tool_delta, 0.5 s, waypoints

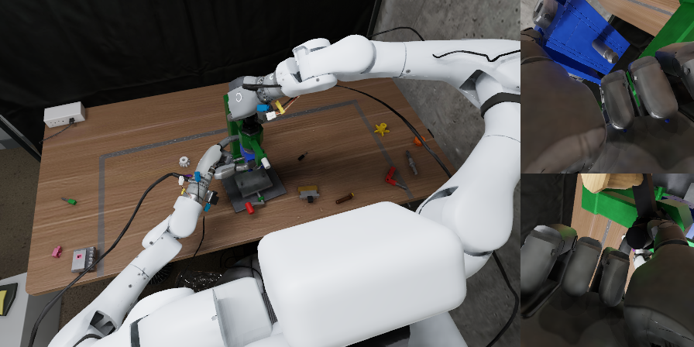R -27 640 583, 15 82 55, 97 0 -26, 23, tips -61 -147 231, -58 -180 232, -30 -144 134, -9 -147 131, 10 -154 122. L -40 787 572, 89 33 30, -33 2 95, 74, tips -70 127 225, -73 220 225, -30 153 127, -9 155 124, 10 161 115. Camera 993, 0 84 54, 100 0 0

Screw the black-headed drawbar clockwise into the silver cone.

R499501500473501537477 L500500500500500500459t500500500i500500500
